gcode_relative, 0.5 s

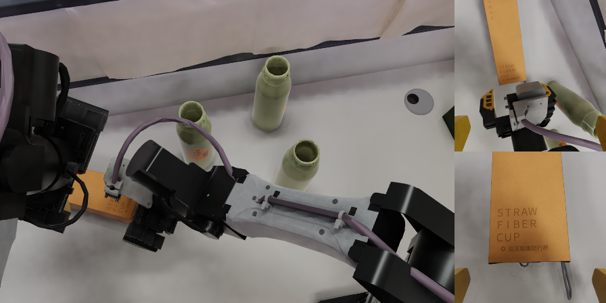R 242 125 75, 25 55 -80, 89 -45 -4, 93. L 253 177 277, 33 0 -94, 82 -49 28, 93. Camera 46 18 802, 34 -6 -94, -18 -98 0

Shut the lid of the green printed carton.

T1 G91 G1 X12.8 Y24.8 Z-33.7 A-0.3 B0.5 C0.0 S93.8
T2 G91 G1 X0.0 Y0.0 Z0.0 A0.0 B0.0 C0.0 S94.0
